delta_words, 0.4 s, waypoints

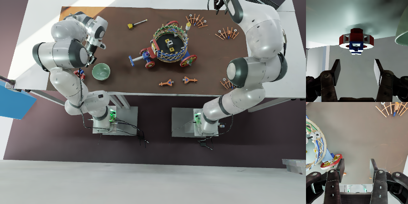R 406 768 752, 5 100 -2, 100 -5 -1, 47. L -510 1046 562, -53 53 -66, 79 1 -62, 59. Camera 1142, 0 97 25, 100 0 0

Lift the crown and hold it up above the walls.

R up 1 near 1 tipaway 0 close 1 L left 5 down 16 near 2 tipnear 2 cw 1 open 1
